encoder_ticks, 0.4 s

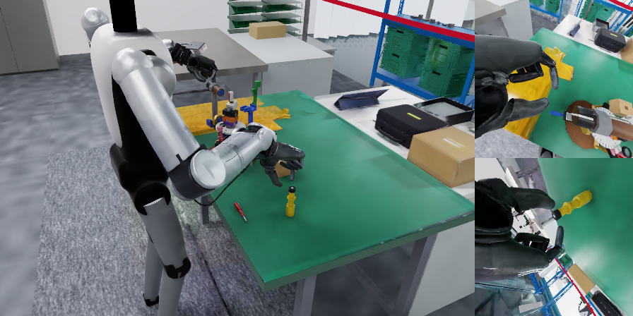R joints -20 -41 34 -102 58 47 21, 404 -363 111, 10 -47 -88, 98 21 0, 35, tips 73 131 69, 40 135 144, 26 99 68, 2 107 72, -20 113 68. L joints -21 46 -24 -106 15 -22 22, 398 245 249, 0 -72 -70, -97 18 -18, 22, tips 49 -126 86, 7 -127 145, -8 -97 68, -29 -99 69, -49 -97 67. Camera -161 -1176 768, 38 77 -51, 90 -44 0
1815,1584,2430,887,2712,2588,2282,35,73,131,69,40,135,144,26,99,68,2,107,72,-20,113,68,1812,2577,1779,844,2224,1795,2298,22,49,-126,86,7,-127,145,-8,-97,68,-29,-99,69,-49,-97,67

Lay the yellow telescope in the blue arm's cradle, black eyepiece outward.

1821,1591,2416,892,2744,2594,2270,39,73,131,68,40,134,144,26,99,68,2,107,71,-20,113,68,1812,2577,1779,844,2224,1795,2298,25,49,-126,86,7,-126,144,-8,-97,68,-29,-99,69,-49,-97,67
